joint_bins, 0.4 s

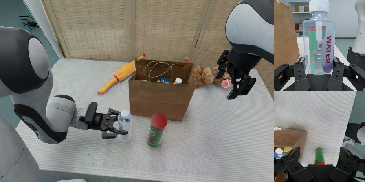R joints 7 -30 -3 -133 -1 101 39, 384 -228 390, -3 0 -100, -98 -18 3, 85. L joints 20 19 -3 -150 -71 93 124, 334 101 139, -3 -100 -10, -100 3 0, 51. Camera 7 40 789, 63 3 -78, 9 -100 3

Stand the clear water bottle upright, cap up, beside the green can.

128 128 128 128 128 128 128 255 128 132 128 129 127 129 129 34
